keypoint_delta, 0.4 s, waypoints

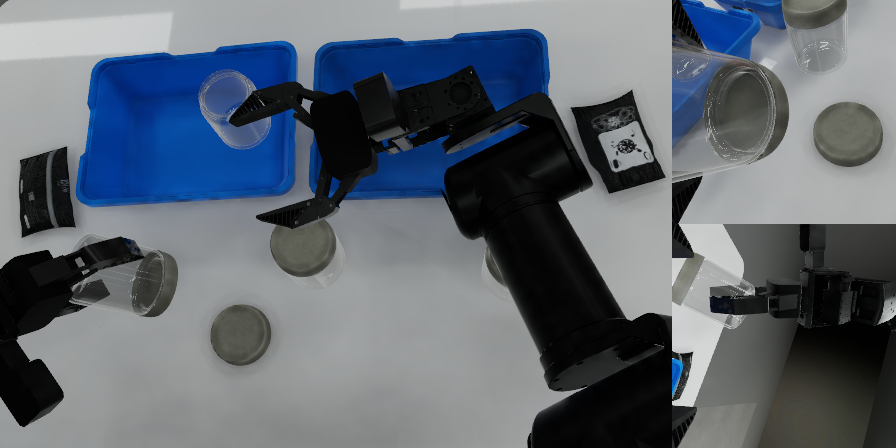R -212 584 249, -97 8 -22, -24 -28 93, 100. L -372 695 184, 39 82 41, -75 54 -38, 84. Camera 841, -15 94 31, 99 16 0

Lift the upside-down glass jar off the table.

R500500500500500500500500500 L487505527639428510528437488
